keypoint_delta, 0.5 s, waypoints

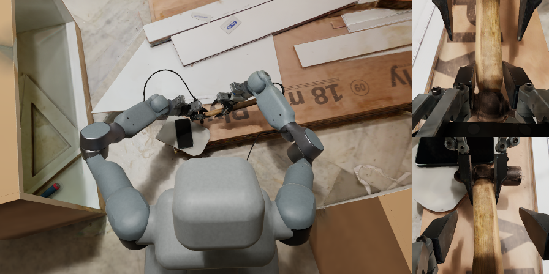R 39 1263 564, -64 76 -12, -19 -1 98, 66. L 11 1283 554, 76 64 14, 18 -1 -98, 28. Camera 1367, 0 95 32, 100 0 0

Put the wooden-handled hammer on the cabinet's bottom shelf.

R525448502507501467495501535 L497499502498493536507492483
